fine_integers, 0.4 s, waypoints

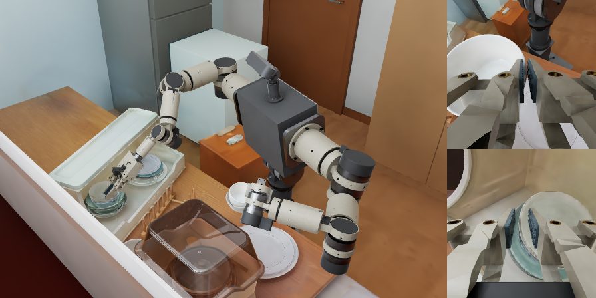R 730 -161 135, 71 -3 -70, 1 -100 6, 17. L 294 221 224, -39 -60 -70, -73 66 -16, 5. Base. Head -8 56. Camera 998 1241 1271, -40 -72 -56, -87 49 0
73038,-16134,13484,28515,571,11940,1710,29384,22124,22438,9120,-22450,5876,503,0,0,0,-1383,9770

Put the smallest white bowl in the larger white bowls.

72765,-15493,16692,28515,570,11902,5894,29373,22130,22435,9131,-22449,5869,0,-2,-13,0,-1354,9760
